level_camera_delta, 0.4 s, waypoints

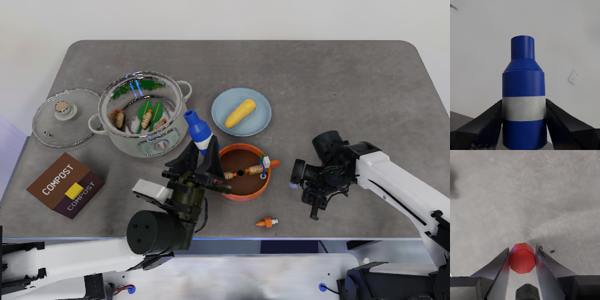R 218 695 231, -17 99 0, 36 6 93, 22. L -38 430 250, 27 -31 91, 77 -50 -40, 38. Camera 739, 0 88 47, 100 0 0

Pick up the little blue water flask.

R500512498499499500478 L495497500498494498462
